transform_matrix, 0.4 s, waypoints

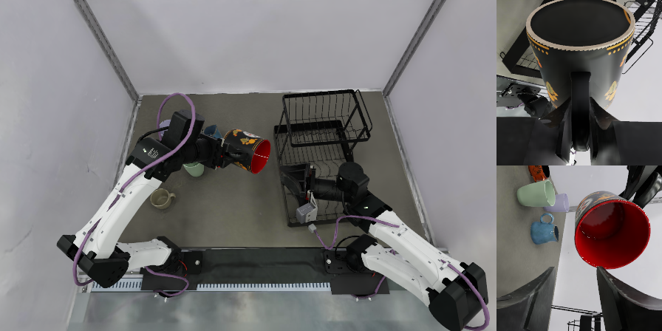R 203 -62 251, 20 97 -13, 22 8 97, 43. L 238 76 323, 50 -50 -70, 67 -29 69, 13. Camera -154 20 962, 48 3 -88, 0 -100 -3
right matrix: -0.955 0.221 0.200 0.203 0.222 0.080 0.972 -0.062 0.198 0.972 -0.125 0.251; gripper: 0.043
left matrix: 0.549 0.667 0.503 0.238 0.814 -0.290 -0.503 0.076 -0.189 0.686 -0.703 0.323; gripper: 0.013

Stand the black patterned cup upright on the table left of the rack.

right matrix: -0.962 0.186 0.202 0.206 0.222 0.099 0.970 -0.055 0.160 0.978 -0.136 0.241; gripper: 0.044
left matrix: 0.553 0.695 0.459 0.247 0.801 -0.292 -0.523 0.073 -0.229 0.656 -0.719 0.307; gripper: 0.000
